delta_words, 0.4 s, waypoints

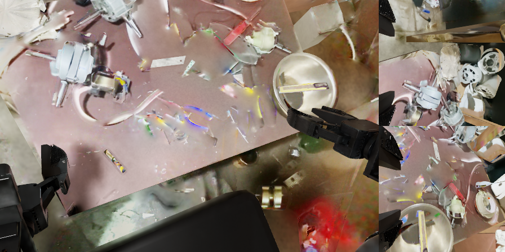R 402 711 212, -37 75 55, 93 33 18, 64. L -131 694 111, -17 61 77, 97 -2 24, 82. Camera 863, 22 95 22, 97 -23 0

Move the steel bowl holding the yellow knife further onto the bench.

R right 97 down 34 away 26 tipnear 19 cw 15 tipleft 8 close 24
